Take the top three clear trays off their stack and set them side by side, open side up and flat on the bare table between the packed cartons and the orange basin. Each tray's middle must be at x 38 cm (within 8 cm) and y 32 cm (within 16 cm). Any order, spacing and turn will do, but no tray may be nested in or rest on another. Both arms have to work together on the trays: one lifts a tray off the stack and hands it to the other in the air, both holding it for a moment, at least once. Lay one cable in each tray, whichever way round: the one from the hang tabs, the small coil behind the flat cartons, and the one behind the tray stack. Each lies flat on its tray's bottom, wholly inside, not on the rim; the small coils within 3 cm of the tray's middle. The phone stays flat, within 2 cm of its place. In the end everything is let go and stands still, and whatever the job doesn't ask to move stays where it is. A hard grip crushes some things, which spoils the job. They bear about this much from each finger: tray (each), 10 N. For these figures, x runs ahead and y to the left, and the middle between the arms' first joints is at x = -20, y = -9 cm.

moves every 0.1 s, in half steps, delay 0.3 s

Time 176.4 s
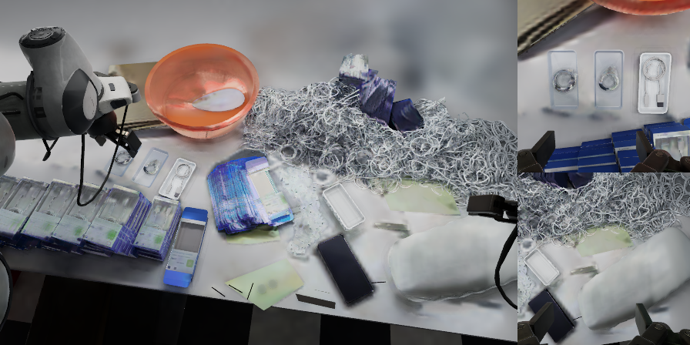C563 R607642298510594532595500470088e594570156 L415686359499600500593501464088e428564252

done
